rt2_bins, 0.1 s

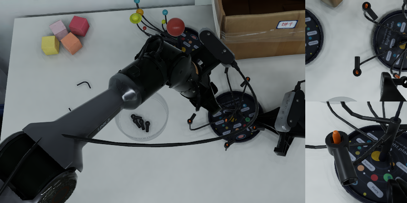R 355 -159 16, 31 79 -52, 93 -36 0, 0. L 380 -39 124, 21 -28 -94, -81 -58 0, 24. Camera 20 -23 884, 40 11 -91, 2 -99 -11

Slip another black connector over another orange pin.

0 128 128 128 128 128 128 255 128 128 125 128 128 128 255
